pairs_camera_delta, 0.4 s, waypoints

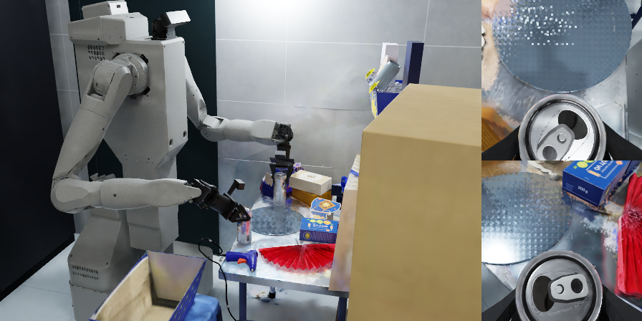R 11 197 1724, 73 44 52, 42 31 -85, 52. L 167 85 2034, -13 96 -26, -98 -8 20, 52. Camera 884, 0 -94 -34

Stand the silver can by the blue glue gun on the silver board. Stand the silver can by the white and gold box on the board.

R: position x=+7 y=-21 z=-1 rotation rx=+0.1 ry=+0.0 rz=+0.3 grip=-7 | L: position x=+2 y=-16 z=-17 rotation rx=+0.0 ry=-0.1 rz=+0.0 grip=-6
